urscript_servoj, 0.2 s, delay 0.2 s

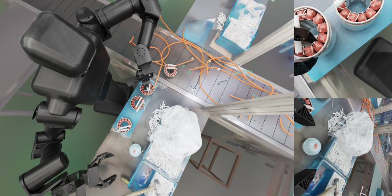R joints 35 -25 -78 -151 -28 70 70, 267 -440 231, 77 31 -56, 38 -92 0, 94. L joints 83 137 67 -137 -3 36 -71, 305 87 52, 0 0 -100, -55 84 0, 29. Camera 371 -159 825, -4 18 -98, 98 21 0
servoj([0.6111, -0.4358, -1.3640, -2.6412, -0.4824, 1.2151, 1.2283]) # right
rq_move(0) # right
servoj([1.4420, 2.3862, 1.1720, -2.3825, -0.0560, 0.6344, -1.2387]) # left
rq_move(177) # left

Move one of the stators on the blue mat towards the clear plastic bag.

servoj([1.4328, 2.4258, 1.1814, -2.1599, -0.0280, 0.4413, -1.2357]) # left
rq_move(255) # left
